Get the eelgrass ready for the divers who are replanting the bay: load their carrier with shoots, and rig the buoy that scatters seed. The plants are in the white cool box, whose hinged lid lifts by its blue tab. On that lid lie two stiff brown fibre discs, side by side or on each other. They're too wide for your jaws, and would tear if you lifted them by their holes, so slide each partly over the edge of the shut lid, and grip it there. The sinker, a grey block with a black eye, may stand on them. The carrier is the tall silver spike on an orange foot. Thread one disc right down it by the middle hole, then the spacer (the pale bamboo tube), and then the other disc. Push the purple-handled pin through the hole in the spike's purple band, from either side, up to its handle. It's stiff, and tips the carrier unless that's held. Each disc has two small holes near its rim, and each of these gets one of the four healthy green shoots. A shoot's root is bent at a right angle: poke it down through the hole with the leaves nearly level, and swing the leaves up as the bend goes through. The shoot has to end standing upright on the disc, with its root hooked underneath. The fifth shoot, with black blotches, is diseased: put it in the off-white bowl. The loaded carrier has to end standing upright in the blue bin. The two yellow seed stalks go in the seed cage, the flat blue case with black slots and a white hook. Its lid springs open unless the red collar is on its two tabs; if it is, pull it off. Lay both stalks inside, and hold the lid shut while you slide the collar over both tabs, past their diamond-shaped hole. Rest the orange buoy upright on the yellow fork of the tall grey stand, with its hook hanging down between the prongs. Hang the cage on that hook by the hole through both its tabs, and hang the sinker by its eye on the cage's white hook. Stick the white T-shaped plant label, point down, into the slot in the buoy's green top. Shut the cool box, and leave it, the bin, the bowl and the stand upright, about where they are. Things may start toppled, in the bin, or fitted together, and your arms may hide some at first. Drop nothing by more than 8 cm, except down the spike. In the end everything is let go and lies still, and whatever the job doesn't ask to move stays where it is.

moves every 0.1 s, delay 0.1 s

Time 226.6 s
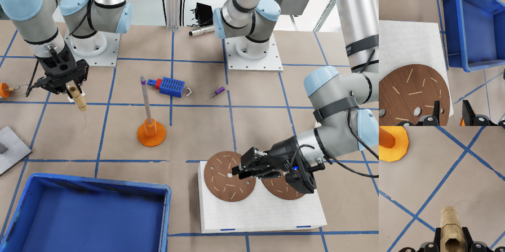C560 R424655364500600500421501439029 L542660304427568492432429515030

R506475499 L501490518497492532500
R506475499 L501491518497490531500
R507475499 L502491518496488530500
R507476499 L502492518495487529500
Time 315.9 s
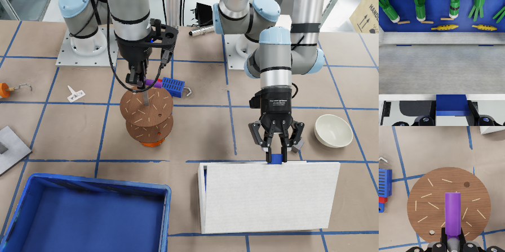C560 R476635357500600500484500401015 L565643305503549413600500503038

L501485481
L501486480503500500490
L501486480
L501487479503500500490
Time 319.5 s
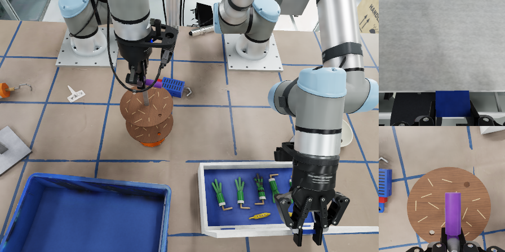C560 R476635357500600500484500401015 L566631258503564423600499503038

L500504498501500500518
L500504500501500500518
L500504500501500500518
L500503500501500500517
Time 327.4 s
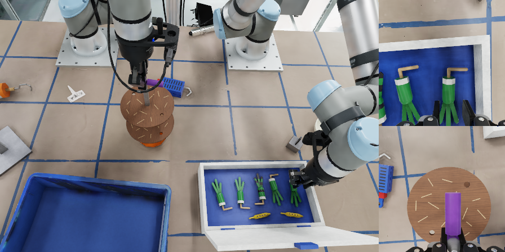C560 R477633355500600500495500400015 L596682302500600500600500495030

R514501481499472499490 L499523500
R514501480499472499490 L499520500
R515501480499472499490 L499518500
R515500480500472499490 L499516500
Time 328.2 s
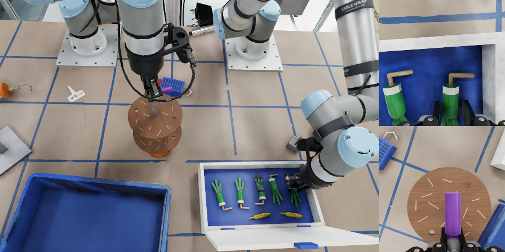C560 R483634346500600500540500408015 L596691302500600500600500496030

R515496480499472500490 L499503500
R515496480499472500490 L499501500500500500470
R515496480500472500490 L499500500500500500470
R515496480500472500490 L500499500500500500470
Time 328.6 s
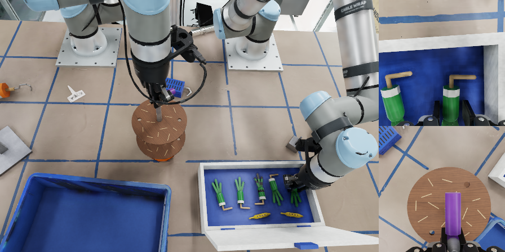C560 R487634341500600500561500421015 L596692302500600500600500496030

R514496481500472500490
R515496481500471500490 L500499500500500500482
R515496481500471500490 L500499500500500500482
R515496481500471500490 L500493500500500500482
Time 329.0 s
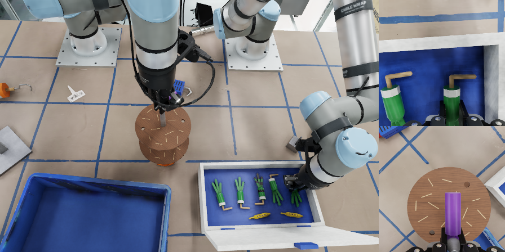C560 R490633336500600500578500437015 L596692302500600500600500496018

R515495480500472499490 L500487500
R515495480500472499490 L500481500
R515495480500472499490 L500476499499499501490
R515496481500472500490 L499476499497497506490
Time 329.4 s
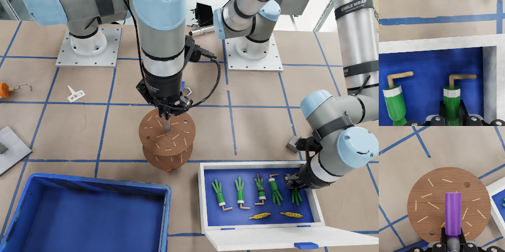C560 R493633332500600500590500457015 L595691302500600500600500496018

R514496482500473500490 L499477499495495510490
R512497485500478500490 L500482499495495511490
R508497490500485500490 L499485499493493515490
R505497494499491500490 L499487499492492519490
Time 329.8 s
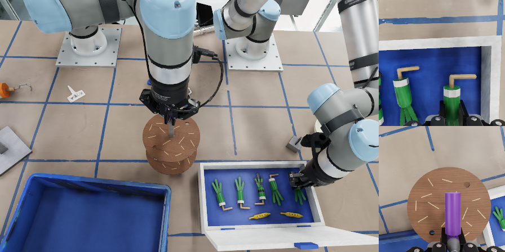C560 R496632327500600501598500478015 L595686302494600497600506499018

R503497497499495500490 L499487498490490523490
R502498498 L499487498489489526490
R501498499 L499486498488488528490
R501498499 L499486498487487529490
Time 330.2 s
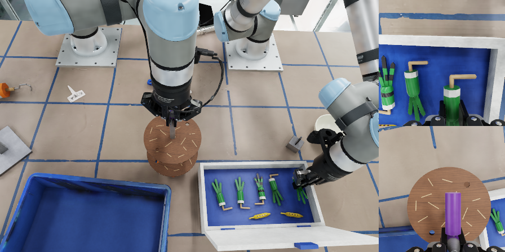C560 R497632326500600501599500484015 L595683302476597489597524505018

R501498499 L499486498487487529490
R501498500 L499485498487487529490
R501498500 L499485498487487529490
R501498500 L499485498488487528490
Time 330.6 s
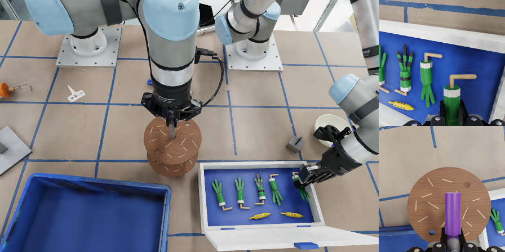C560 R497632326500600500599500484015 L594681301456587476587548512018

R501498500 L500488498490490522490
R500498500 L500488498491491521490
R500498499 L500489499491491519490
R500498499 L500491499492492518490
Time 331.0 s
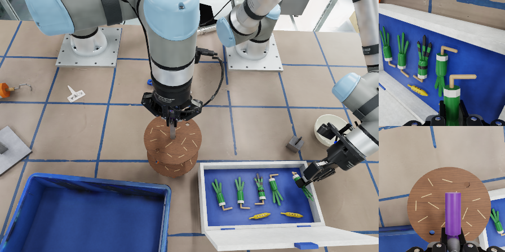C560 R497632326500600500599500484015 L594678301442573465574566514018

R500498499 L500492499492492518490
L500492499493493517490
L500492499493493516490
L500493499494494515490
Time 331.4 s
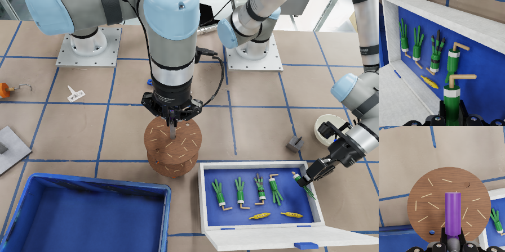C560 R497632326500600500599500484015 L593676301434562456563577514018

L501493499494494514490
L501494500495494513490
L501494500495494513490
L501494500495494512490
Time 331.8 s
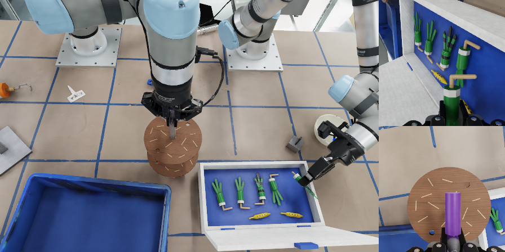C560 R497631326500600500599500484015 L593675301430551450552584513018

L501494499495495512490
L501494499495495512490
L501494499495495512490
L500494499495495512490
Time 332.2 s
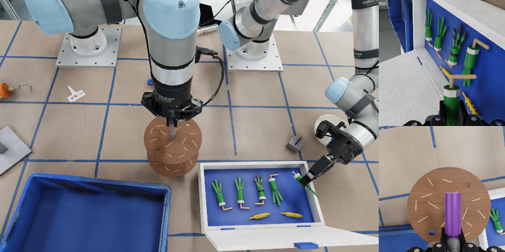C560 R497631326500600500599500484015 L593674301428542445543589512018

L500495500495495512490
L500495500495495511490
L501496500496496508490
L501497500497497506490
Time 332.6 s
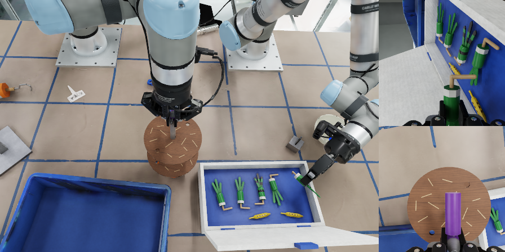C560 R497631326500600500599500484015 L593672300426533441534594510018

L501498500499498503490
hold
hold
hold
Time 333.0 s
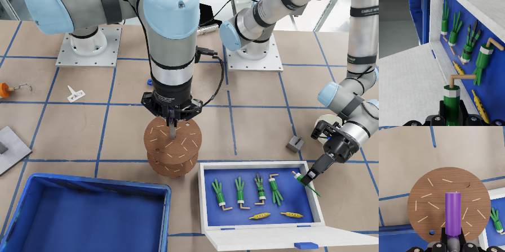C560 R497631326500600500599500484015 L593672300427529439530595510018

hold
L498499501
L490497503
L479494506500500498490
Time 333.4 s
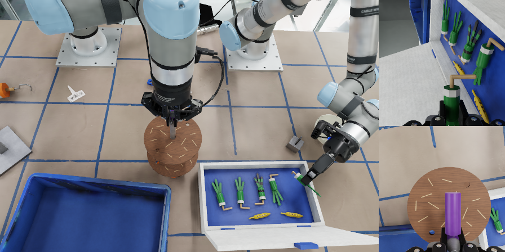C560 R497632326500600500599500484015 L593672301427529439530595510018

L465490510500500496490
L452486514500499494490
L441481519500498494490
L434477524499496494490
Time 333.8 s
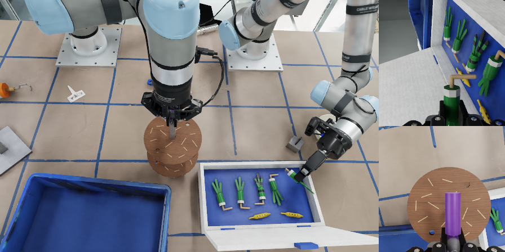C560 R497632326500600500599500484015 L586670303428531439532594510018

L431473528498495495490
L431469531497494496490
L434468532496494497490
L441468532496494498490
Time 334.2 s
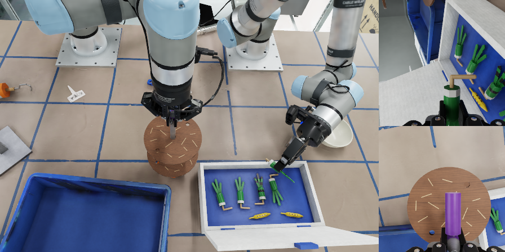C560 R497632326500600500599500484015 L571665309431534436536593511018

L450471529496495499490
L463477523496496500490
L476484515497497500490
L486490509
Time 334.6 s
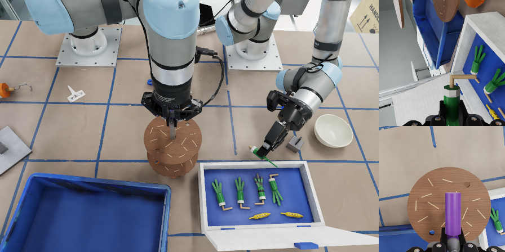C560 R497632326500600500599500484015 L558658316435533432536593510018

L492494505
L496497502
L497498501
hold
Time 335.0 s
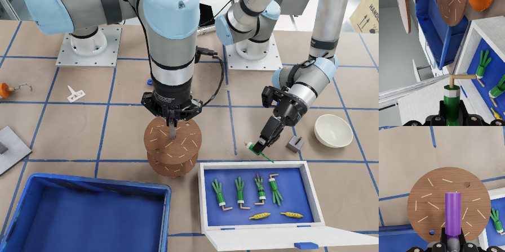C560 R497632326500600500599500484015 L556656318436532430536593509018

hold
L497499500
L491497501499500500490
L480493502497500501490
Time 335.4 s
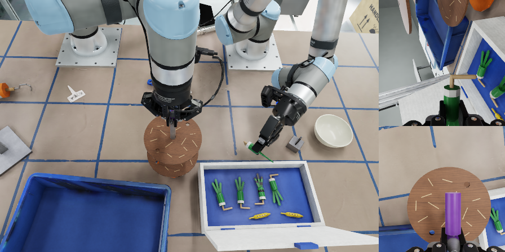C560 R497632326500600500599500484015 L555656318436532430536593509018

L468489504495499502490
L456484507494499504490
L445479512492499506490
L437474518490499509490
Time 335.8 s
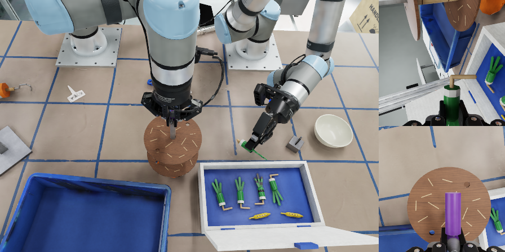C560 R497632326500600500599500484015 L549653319436528429535594506018

L433471524489500511490
L432468530488500513490
L434468534488501515490
L440470536489502515490
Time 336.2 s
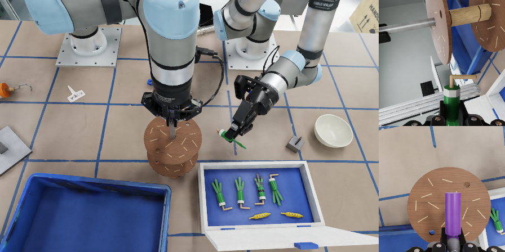C560 R497632326500600500599500484015 L533646324435516426527596498018

L450474534491503514490
L463480527493503511490
L476487519496502507490
L486493511498501504490
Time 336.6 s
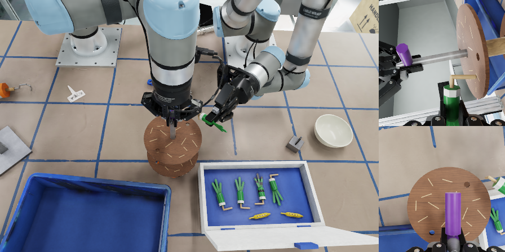C560 R497632326500600500599500484015 L521640332432503427515598489018

L493497505
L497500502
hold
hold
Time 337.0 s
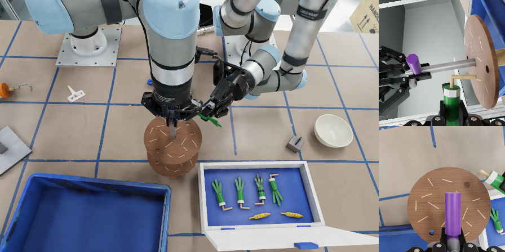C560 R497632326500600500599500484015 L518638334432500427513598488018

hold
hold
hold
hold
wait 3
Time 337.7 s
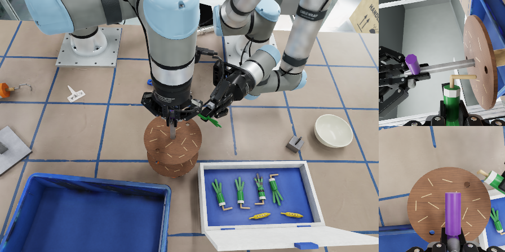C560 R497632326500600500599500484015 L518639334432500427513598488018

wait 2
L496500496
L492500491500501500490
L489501487
L486503485500502499490
L488506487
L490509489499502498490
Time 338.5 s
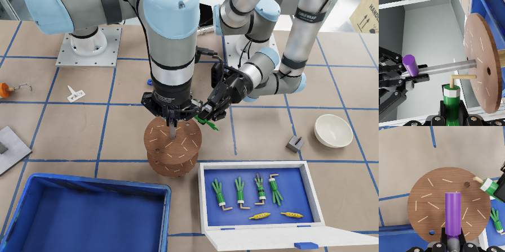C560 R497632326500600500599500484015 L516639331431500428513598488018

L493512493
L496514496498501497490
L497515499494500494490
L498515500491500491490
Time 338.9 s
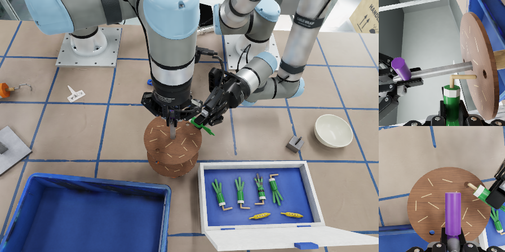C560 R497632326500600500599500484015 L514641329430501429515598487018

L498514501487500487490
L499513501485500485490
L499510501485500485490
L499507501486499485490
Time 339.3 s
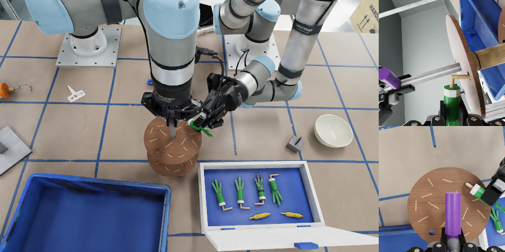C560 R497632326500600500599500484015 L514645329430501429523595478018

L499505501487499486490
L499503501488499488490
L499503501489500489490
L499502501490500489490
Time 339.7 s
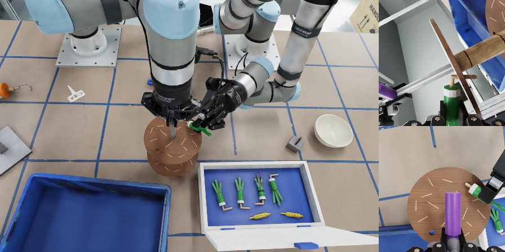C560 R497632326500600500599500484015 L513646330430500428534588467018

L499501501490500489490
L499500501490500489490
L499500501490500489490
L499499502490500490490
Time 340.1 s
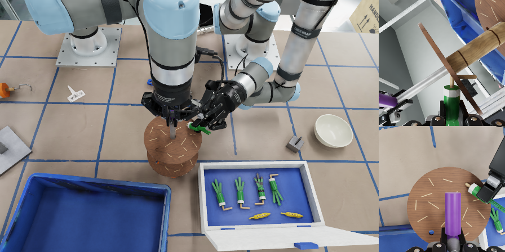C560 R497632326500600500599500484015 L513647330430501428542582460018

L498499502490500490490
L498498502490500490490
L498498502490500490490
L498498503490500490490
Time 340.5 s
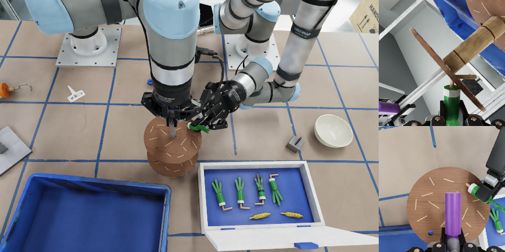C560 R497632326500600500599500484015 L513646330430500428548574454018

L497498503489500488490
L497497504488500487490
L496497504486499485490
L495497505485499484490
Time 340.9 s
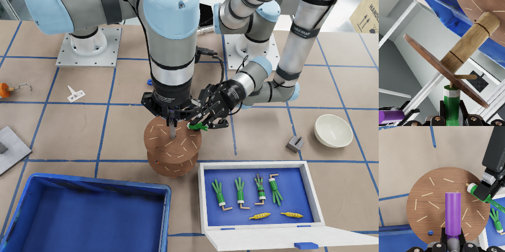C560 R497632326500600500599500484015 L512646330430500428555565447018

L495497505484499483490
L495497505483500483490
L496497505487500486490
L496497504487500487490
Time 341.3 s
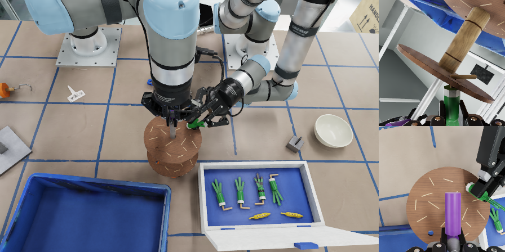C560 R497632326500600500599500484015 L511646331431500428563550440018

L496497504488500488490
L496498504489500489490
L496498504489500489490
L496498504489500489490
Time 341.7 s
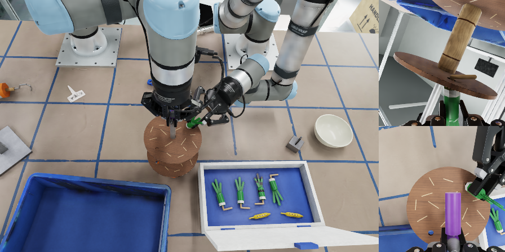C560 R497632326500600500599500484015 L510645332431500428567537436018

L496498504490500489490
L497499504491500491490
L497499504491500491490
L497499504491500491490
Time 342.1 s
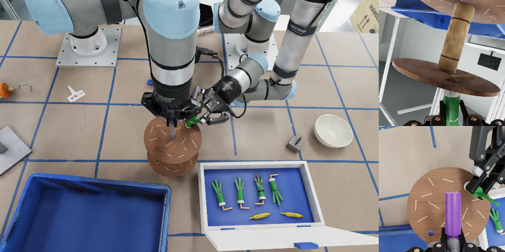C560 R497632326500600500599500484015 L510645333431500428570525433018

L497499504491500491490
L497499503491499491490
L498500503493499493490
L498500503493499493490
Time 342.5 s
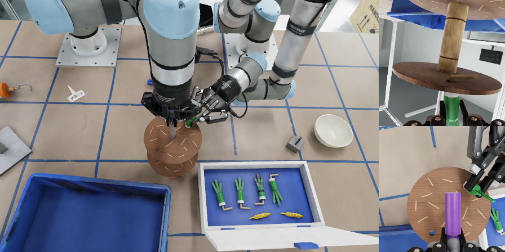C560 R497632326500600500599500484015 L509645334431500428571515431018

L498500503493500493490
L497500503493500493490
L497500503493500492490
L497500503494500493490
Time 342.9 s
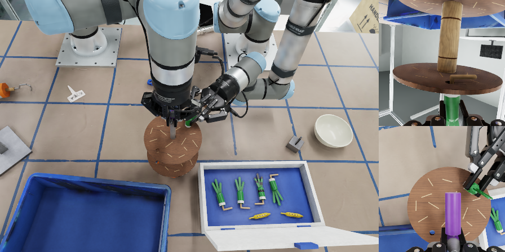C560 R497632326500600500599500484015 L508645334431499428572506431018

L498500502496500495490
L499500501497500497490
hold
hold
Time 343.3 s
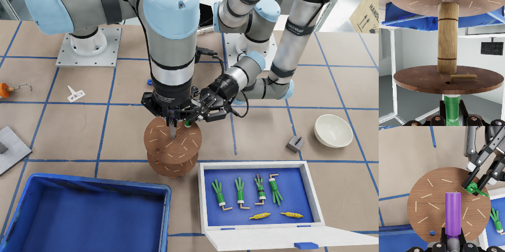C560 R497632326500600500599500484015 L508645335431500428572500431018

hold
hold
hold
hold
L500500500500500500514
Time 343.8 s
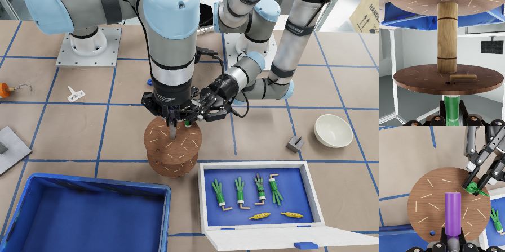C560 R497632326500600500599500484015 L508645335431499428572499431018

L500500500500500500512
L500500500500500500512
L500500500500500500512
L500500500501500500509
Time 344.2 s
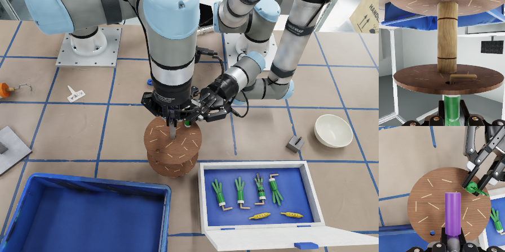C560 R497632326500600500599500484015 L508645335431499428572499431026

hold
hold
hold
hold
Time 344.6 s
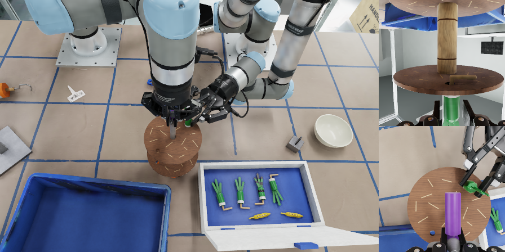C560 R497632326500600500599500484015 L508645335431500428572500431030

hold
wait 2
L504500504
L507500508
L511500512
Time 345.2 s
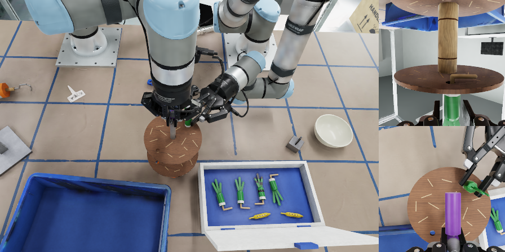C560 R497632326500600500599500484015 L508645335431500428572500431030

L514500514
L511500512
L511499512503500497500
L511498511505500495500
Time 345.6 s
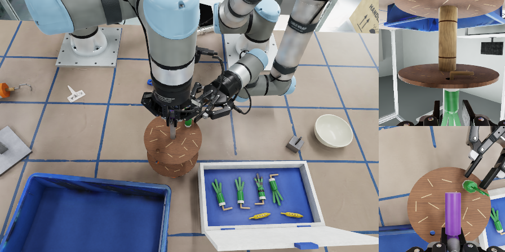C560 R497632326500600500599500484015 L511645338431500428572500431030

L509498509505500495500
L509497508510500491500
L508496508514500487500
L509494508518500483500
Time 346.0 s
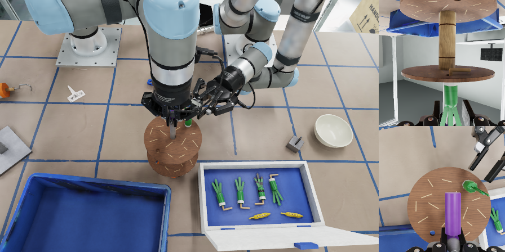C560 R497632326500600500599500484015 L513644340431507428572500431030

L509494509520500481500
L509494510522500479500
L509494512522500479500
L509494513523500479500
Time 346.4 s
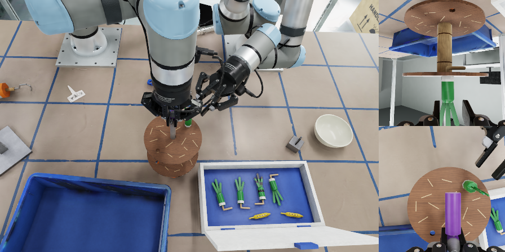C560 R497632326500600500599500484015 L515642342434529431572500431030

L509494514523500478500
L509493513523500478500
L509492513523501478500
L507493511518501483500
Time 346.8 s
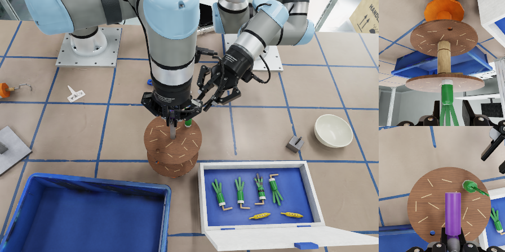C560 R497632326500600500599500484015 L517641344441552438573500431030

L505495508512501489500
L503496505507500494500
L502498502503500497500
hold
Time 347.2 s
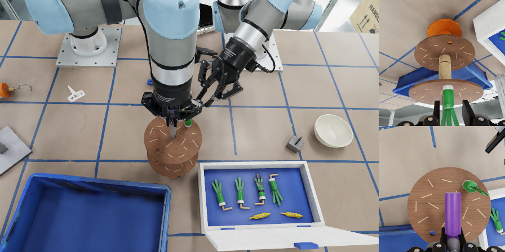C560 R497632326500600500599500484015 L519640346448566446572500431030

hold
hold
hold
hold
